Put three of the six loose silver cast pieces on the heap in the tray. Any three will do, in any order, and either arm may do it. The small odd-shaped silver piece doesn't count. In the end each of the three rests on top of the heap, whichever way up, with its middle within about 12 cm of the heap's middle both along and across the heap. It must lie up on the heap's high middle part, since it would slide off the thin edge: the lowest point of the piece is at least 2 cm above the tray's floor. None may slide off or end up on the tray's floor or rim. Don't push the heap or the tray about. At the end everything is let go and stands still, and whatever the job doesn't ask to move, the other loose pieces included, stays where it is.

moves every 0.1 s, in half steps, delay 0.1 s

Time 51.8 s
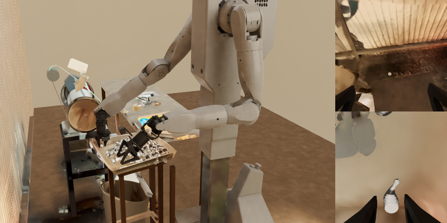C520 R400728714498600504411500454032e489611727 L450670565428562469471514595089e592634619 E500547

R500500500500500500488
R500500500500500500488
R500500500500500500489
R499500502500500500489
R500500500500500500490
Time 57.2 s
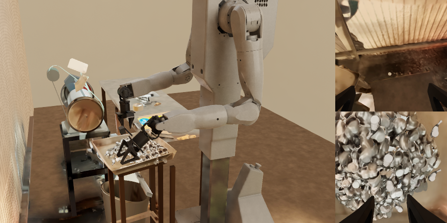C520 R442690697506599485408500460040e530626762 L450670565428562469471514595089e592634619 E500547

hold
hold
hold
hold
hold
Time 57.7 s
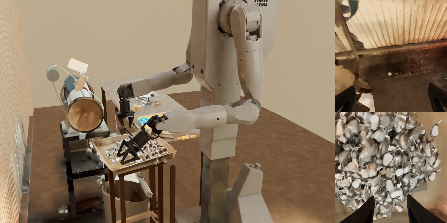C520 R442690697506599485408500460040e530626762 L450670565428562469471514595089e592634619 E500547

hold
hold
hold
hold
hold
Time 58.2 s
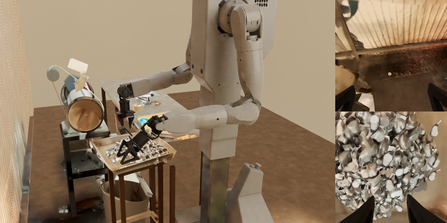C520 R442690697506599485408500460040e530626762 L450670565428562469471514595089e592634619 E500547

hold
hold
hold
hold
hold
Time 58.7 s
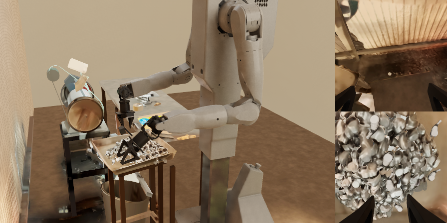C520 R442690697506599485408500460040e530626762 L450670565428562469471514595089e592634619 E500547

done
